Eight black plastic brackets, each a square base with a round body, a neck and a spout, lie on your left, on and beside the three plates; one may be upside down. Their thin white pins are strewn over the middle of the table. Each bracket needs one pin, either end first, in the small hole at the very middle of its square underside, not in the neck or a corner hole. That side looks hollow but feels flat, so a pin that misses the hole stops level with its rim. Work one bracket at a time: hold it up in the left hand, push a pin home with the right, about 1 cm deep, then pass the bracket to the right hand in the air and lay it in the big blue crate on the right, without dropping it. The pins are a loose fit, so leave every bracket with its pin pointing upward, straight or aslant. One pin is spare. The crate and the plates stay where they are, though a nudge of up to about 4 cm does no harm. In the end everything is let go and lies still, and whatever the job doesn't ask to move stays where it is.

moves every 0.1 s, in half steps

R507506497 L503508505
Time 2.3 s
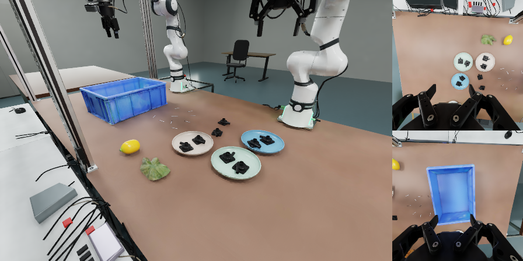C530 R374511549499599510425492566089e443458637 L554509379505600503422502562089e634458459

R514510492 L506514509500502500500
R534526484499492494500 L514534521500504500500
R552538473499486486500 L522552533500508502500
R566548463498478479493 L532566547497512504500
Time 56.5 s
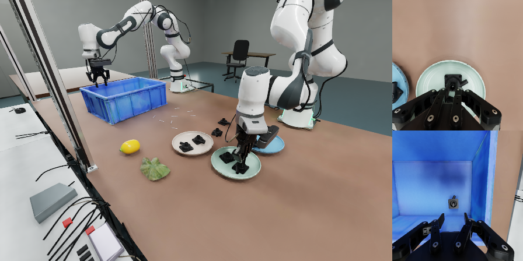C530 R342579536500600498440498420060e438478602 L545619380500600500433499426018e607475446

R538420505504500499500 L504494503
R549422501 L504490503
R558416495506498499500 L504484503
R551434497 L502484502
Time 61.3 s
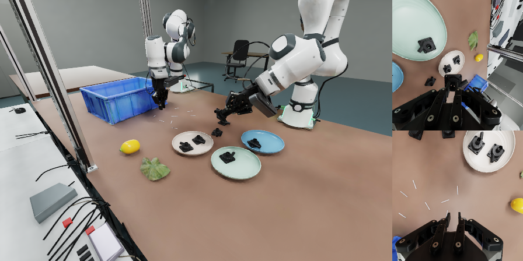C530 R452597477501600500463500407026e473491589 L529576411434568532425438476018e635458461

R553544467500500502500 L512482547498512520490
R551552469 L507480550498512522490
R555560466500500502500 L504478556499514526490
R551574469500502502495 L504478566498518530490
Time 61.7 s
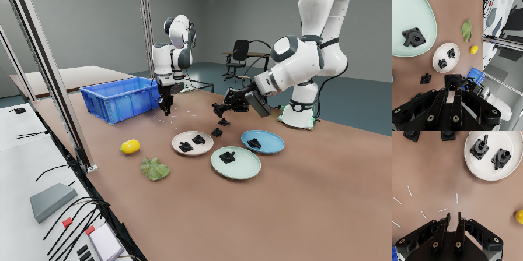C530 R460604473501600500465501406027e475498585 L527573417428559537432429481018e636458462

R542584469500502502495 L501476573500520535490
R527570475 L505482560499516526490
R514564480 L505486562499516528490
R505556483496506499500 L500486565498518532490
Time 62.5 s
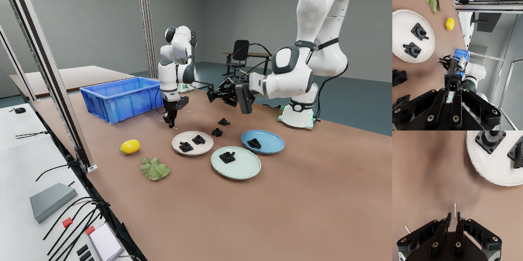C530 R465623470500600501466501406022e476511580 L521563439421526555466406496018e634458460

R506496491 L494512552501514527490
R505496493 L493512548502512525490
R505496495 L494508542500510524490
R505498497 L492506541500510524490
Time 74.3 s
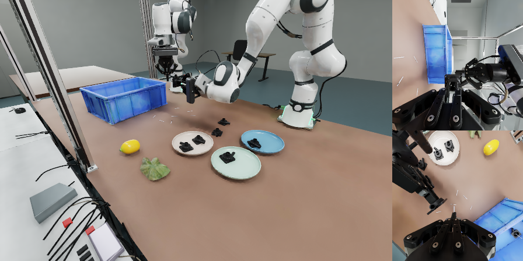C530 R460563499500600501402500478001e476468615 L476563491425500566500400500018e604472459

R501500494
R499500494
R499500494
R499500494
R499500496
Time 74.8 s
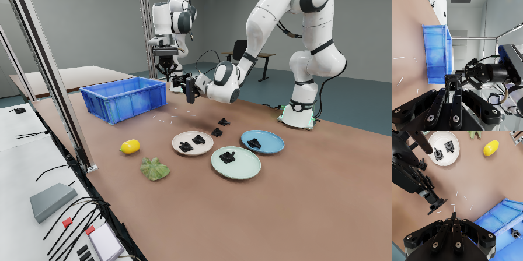C530 R460562499500600500402500478001e476468615 L476563491425500566500400500018e604472459

hold
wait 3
R508502501
R518504503
R528504505
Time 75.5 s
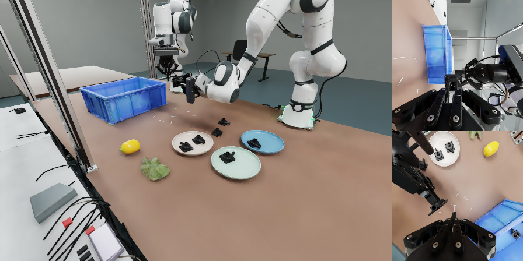C530 R461563499500600500402500478001e476468615 L476563491425500566500400500018e604472459

R535504509500502500499
R537502509
R535502511
R528500511
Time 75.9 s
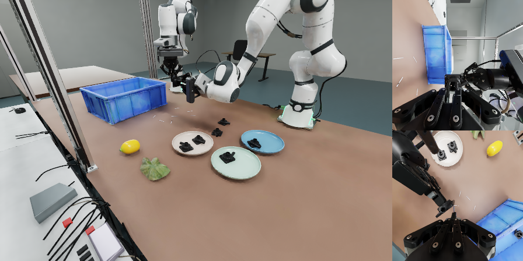C530 R466564499499600500402499479001e478468616 L476562491425500566501400500018e604472459

R522498510 L504502501
R515496509
R511496508
R505496507
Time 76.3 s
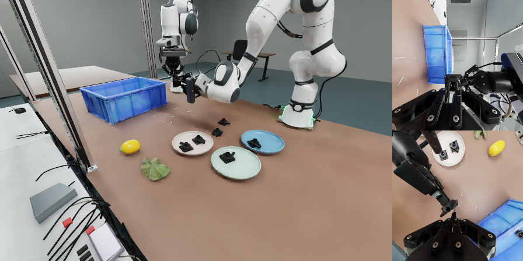C530 R469564500499600500402499479001e478468616 L476562491425500566500400500018e604472459

R503496507
R501496504
R501496504
R501498504
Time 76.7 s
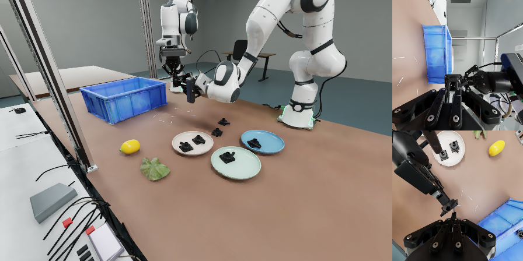C530 R469563500500600500402499479001e478467617 L476562491425500566500400500018e604472459

R502498502
hold
hold
hold
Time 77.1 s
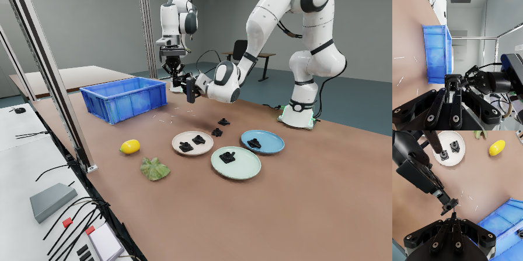C530 R469563501500600500402500479001e477467617 L476562491425500566500400500018e604472459

hold
R500502500500488500499
R500502500500476500499
R500500500500466500499
R498500500500460498499
R496500499500456498499
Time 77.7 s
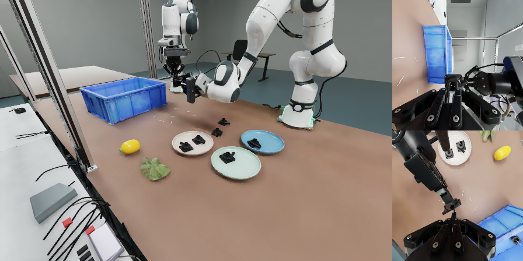C530 R470563501499600500406499465001e477467617 L476562491425500566500400500018e604472459

R496500497499454496499
R496500497498454498499
R498500498500456498499
R498500500500456498499
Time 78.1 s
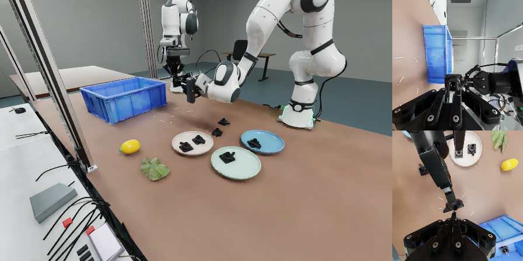C530 R469563500499600499415499447001e476467617 L477562491425500566500400500018e604472459

R498500500501454496499
R499500496501462496499
R497500493501470496499
R496500491503476496499 L499500496
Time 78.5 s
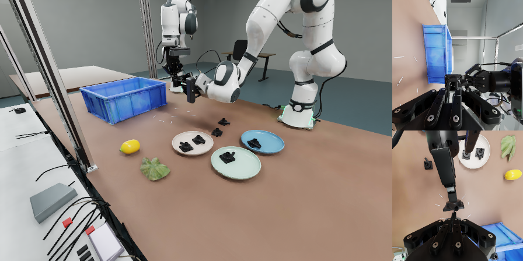C530 R469563500500600499425499434001e475467617 L477562491425500566500400500018e604472459

R494500489502478498499 L499500496
R494502487502480498499 L499500496
R495502485502482498499 L498500498
R497502485502486498499
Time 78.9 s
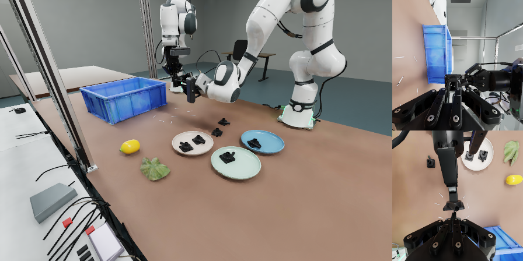C530 R468563499500600498430499429001e475467617 L477562491425500566500400500018e604472459

R501502484502488498499
R503502484502492498499
R505504483502494498499
R507504483502494498499
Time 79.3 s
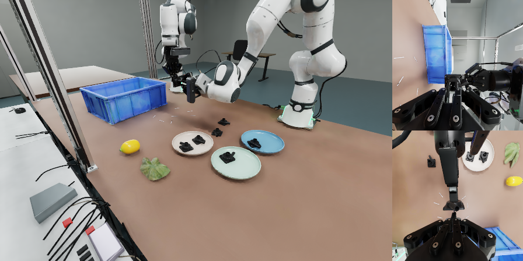C530 R468563499500600498431499427001e475467617 L477562491425500566500400500018e605472459

R510504481502494498499
R510504481502494498499
R512504482502494498499
R512504482504494499499
R510504481504494499499
R510504481504494499499
R507504485504494499499
R506504487
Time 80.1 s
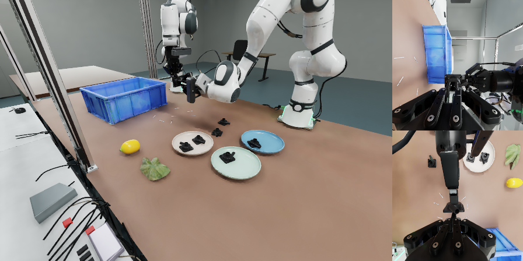C530 R469563498500600499433499426001e476468615 L477562491425500566500400500018e605472459

R504504491
R501504494
hold
L499498506
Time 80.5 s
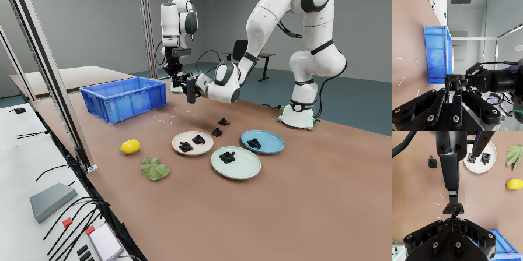C530 R470563497501600500434501425001e477469613 L477563490425500566500400500018e605472459

L499498506
L499498506
L499498506
R500500502498502500540 L499498506
R500500502498502500540 L499498506
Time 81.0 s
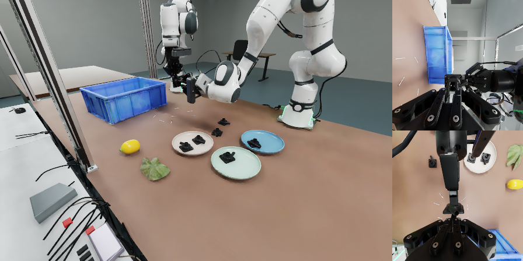C530 R470563497501600500434501425008e477469613 L477563490425500566500400500018e605472459

R500500502498502500540 L499498506
R498500502498500500540
R498500502498500500540 L499500496
R498500502498500500540 L499500492
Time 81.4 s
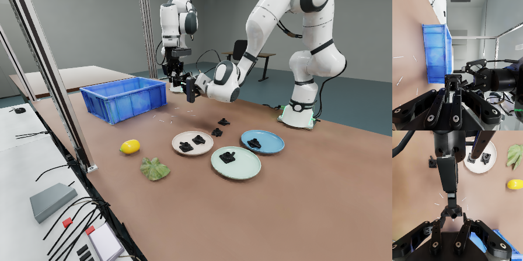C530 R470564497501600500433501425060e477469613 L476562492425500567500400500018e604472459

R500500502498500500529 L499502492
R500498502500500500516 L499502492
R502496502 L499502494
R502496502 L499502494
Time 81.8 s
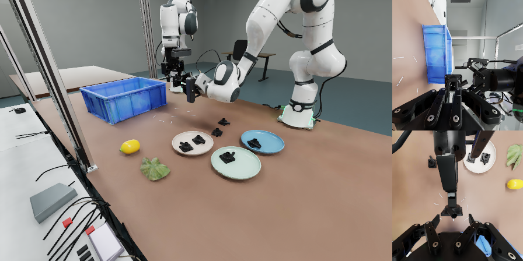C530 R469564496501600500433500426082e477469613 L476562491425500566500400500018e604472459

R502496502
R502496502
R502496502
R500496502
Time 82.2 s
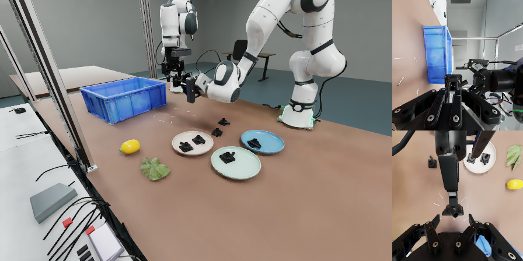C530 R470564496501600500433500425082e477469613 L476562491425500566500400500018e604472459

R500498502
hold
R500496502495500495500 L500496500504500503490
R498492500490500490500 L500492498505500505490
